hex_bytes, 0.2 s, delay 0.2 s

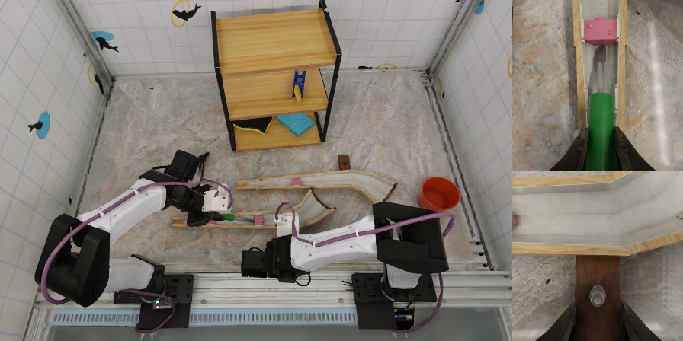R 49 916 289, 7 84 54, 100 -7 -1, 30. L -130 885 363, 55 84 1, -2 2 -100, 18. Camera 951, -3 87 49, 100 4 0

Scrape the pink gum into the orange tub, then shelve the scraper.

807806805800800800D508727FB844800800800F46
